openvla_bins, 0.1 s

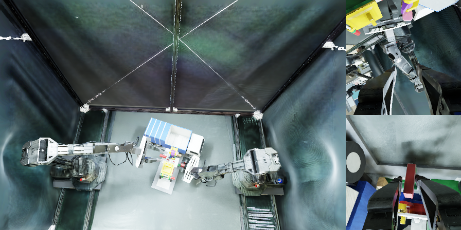R 55 299 1217, -42 5 91, -42 88 -24, 18. L -58 204 1019, 87 24 43, 25 -97 3, 31. Camera 1257, 3 -44 -90

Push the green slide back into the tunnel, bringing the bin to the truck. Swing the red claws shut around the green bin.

128 128 128 128 128 128 67 128 126 130 115 125 123 129
